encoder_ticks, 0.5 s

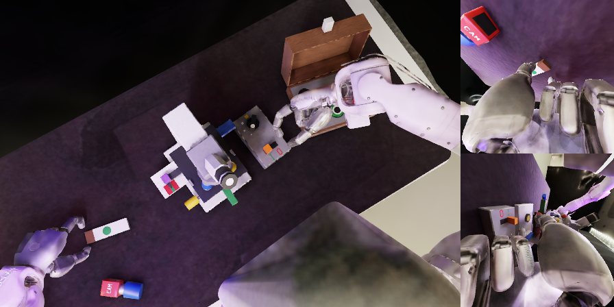R joints 22 -67 60 102 -58 40 -17, 350 -186 120, -41 76 -50, -74 3 67, 36, tips -58 -72 198, -52 -113 197, -28 -76 100, -9 -79 93, 10 -87 83. L joints 95 -61 -50 74 -85 -20 26, 424 359 33, -6 -25 -97, 97 -24 0, 47, tips -55 68 199, -52 124 199, -23 75 103, -3 77 97, 16 85 87. Camera 247 38 952, 17 -11 -98, -54 -84 0
2294,1290,2729,3207,1384,2501,1860,36,-58,-72,198,-52,-113,197,-28,-76,100,-9,-79,93,10,-87,83,3134,1351,1482,2888,1080,1824,2346,47,-55,68,199,-52,124,199,-23,75,103,-3,77,97,16,85,87

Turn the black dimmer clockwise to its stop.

2311,1446,2738,3058,1160,2335,2047,38,-57,-73,198,-51,-112,197,-28,-76,100,-9,-79,93,9,-87,83,3134,1351,1482,2888,1080,1824,2346,49,-55,68,199,-52,124,199,-23,75,103,-3,77,97,16,85,87
